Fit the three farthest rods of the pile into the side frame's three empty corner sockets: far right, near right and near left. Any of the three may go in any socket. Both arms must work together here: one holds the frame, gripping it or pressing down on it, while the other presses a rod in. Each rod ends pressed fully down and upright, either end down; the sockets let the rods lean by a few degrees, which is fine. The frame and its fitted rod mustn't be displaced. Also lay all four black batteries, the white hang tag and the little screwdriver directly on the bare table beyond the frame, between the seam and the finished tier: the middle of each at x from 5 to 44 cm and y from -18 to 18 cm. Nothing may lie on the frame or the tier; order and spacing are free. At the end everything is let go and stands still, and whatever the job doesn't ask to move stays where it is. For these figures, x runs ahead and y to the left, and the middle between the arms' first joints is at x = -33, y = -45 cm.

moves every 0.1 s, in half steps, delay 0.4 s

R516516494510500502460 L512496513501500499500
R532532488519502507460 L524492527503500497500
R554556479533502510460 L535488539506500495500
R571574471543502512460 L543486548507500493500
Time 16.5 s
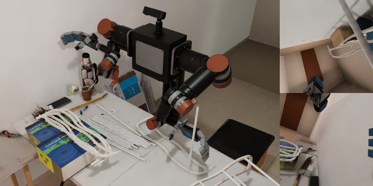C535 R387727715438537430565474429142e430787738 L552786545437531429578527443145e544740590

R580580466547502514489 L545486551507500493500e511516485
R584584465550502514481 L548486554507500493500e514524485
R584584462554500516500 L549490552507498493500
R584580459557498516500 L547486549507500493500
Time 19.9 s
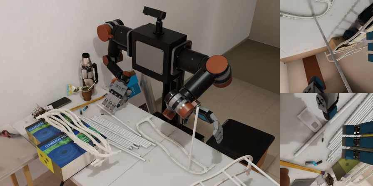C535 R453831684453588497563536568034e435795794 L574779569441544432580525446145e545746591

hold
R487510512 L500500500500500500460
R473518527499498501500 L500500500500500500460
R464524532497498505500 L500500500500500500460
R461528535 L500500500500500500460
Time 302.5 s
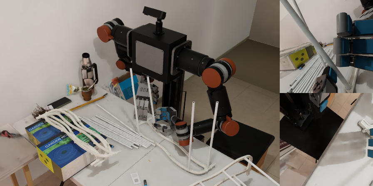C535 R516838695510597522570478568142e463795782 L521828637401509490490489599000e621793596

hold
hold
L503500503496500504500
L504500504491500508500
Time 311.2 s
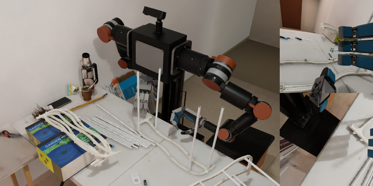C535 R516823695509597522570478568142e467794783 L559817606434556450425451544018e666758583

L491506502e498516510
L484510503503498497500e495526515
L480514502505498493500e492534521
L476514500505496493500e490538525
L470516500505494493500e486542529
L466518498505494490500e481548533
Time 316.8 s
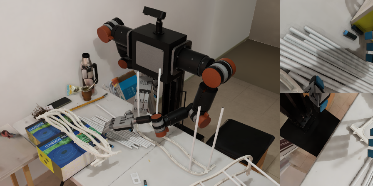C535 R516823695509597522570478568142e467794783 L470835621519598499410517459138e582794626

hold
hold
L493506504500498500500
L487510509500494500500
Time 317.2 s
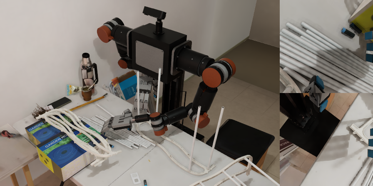C535 R516823695509597522570478568142e467794783 L469835623519598500411517458139e582793626

L488512508
L494516505e504500472
L503514497e512504462
L509512489
L512504487499502501500
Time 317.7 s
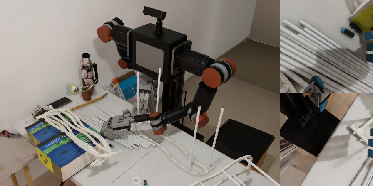C535 R516823695509597522570478568142e467794783 L467838624519598501412517455138e581793625

L515500487500504500500
L516500485e516504470
L515500484499502501500e517504468
L517502483
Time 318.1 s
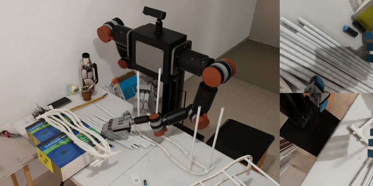C535 R516823695509597522570478568142e467794783 L469839622519598500411517457139e584794620

L515500484500502500500
L515500484500504500500
L517500483
L518500481500502500500
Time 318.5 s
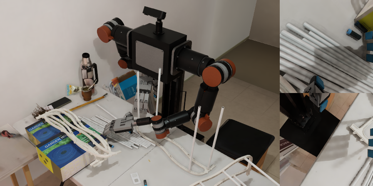C535 R516823695509597522570478568142e467794783 L473839619518598500411516458140e587794616

L519500483
L519500483499502499500
L519502483
L518500481500502500500
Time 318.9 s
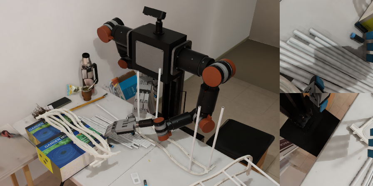C535 R516823695509597522570478568142e467794783 L476839616518598499410516460140e590795613

L519500483
L519500483
L518502484500502500500
L518502484
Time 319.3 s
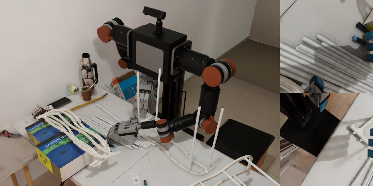C535 R516823695509597522570478568142e467794783 L481839612519598499409517462140e593795610

L516500485
L510500493
hold
hold
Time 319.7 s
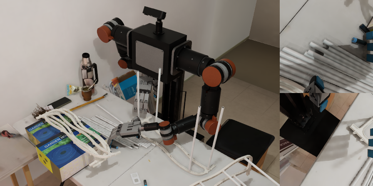C535 R516823695509597522570478568142e467794783 L484839608518598499409517463141e596796608

hold
L500496503
L501492507
L501486507
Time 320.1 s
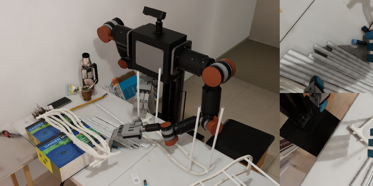C535 R516823695509597522570478568142e467794783 L485839608518598499409517462141e597796607

L500480506
L500474503
L500472503
L500484500
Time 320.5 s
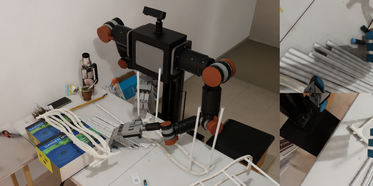C535 R516823695509597522570478568142e467794783 L485837609519598499409517462141e598796606

hold
hold
hold
Le497500503
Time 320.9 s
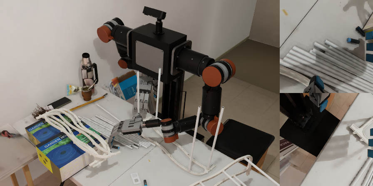C535 R516823695509597522570478568142e467794783 L485832610519598499409517462140e598795605

L499500496499504499500e487500506
L500502494499510496500e475500511
L500500494500514494500e466498517
L503496497503516495500e459496520
L507492499506518495500e456494523
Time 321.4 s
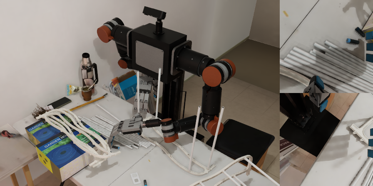C535 R516823695509597522570478568142e467794783 L486833609520598498408518465140e596795606

L511492503507522496500e453492523
L515488511509522498500e455490522
L517484517511520501500e459490520
L516482518513520502500e462490521
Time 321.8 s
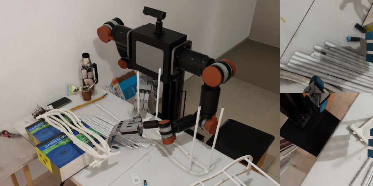C535 R516823695509597522570478568142e467794783 L487832609524597497405523480140e588794610

L516484518511518503500e468490515
L512486513510514505500e478492512
L508492509507506502500e485494508
L501496504e496498504
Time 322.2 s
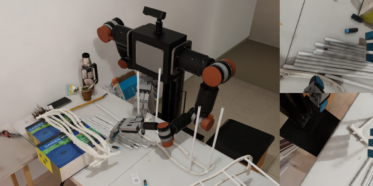C535 R516823695509597522570478568142e467794783 L491829612524597500403524496140e581793614

hold
hold
hold
hold
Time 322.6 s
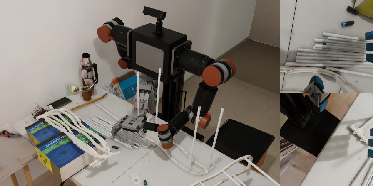C535 R516823695509597522570478568142e467794783 L493827614522598503402521503140e575791615

L491504484496500501500e487494498
L469516450487496501500e459478496
L450520429481494503500e434462498
L445516439483498505500e425452497
L451508466490504504500e434450498
L467500490494506503500e456466499
L486496499e486488502
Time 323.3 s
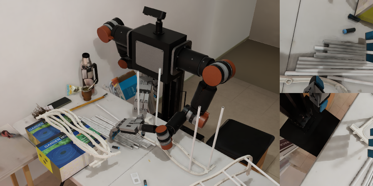C535 R516823695509597522570478568142e467794783 L487831604520598493402520499140e569787615

hold
hold
hold
hold
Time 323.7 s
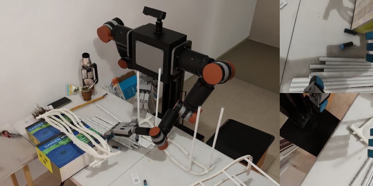C535 R516823695509597522570478568142e467794783 L480832600518597487402519501140e559780615

L499510496
L498520489
L500522492
L500522497e523512477
L505516493e528516475
L515512487
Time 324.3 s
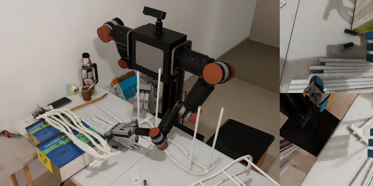C535 R516823695509597522570478568142e467794783 L479835599518597487402519501140e559780613

L516504485
L518500484
L518500484e525514483
L518502484e528514480
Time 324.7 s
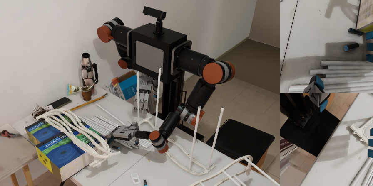C535 R516823695509597522570478568142e467794783 L481838597518597487402519501141e563782608

L522504483
L519500486
L518500484
L519500483
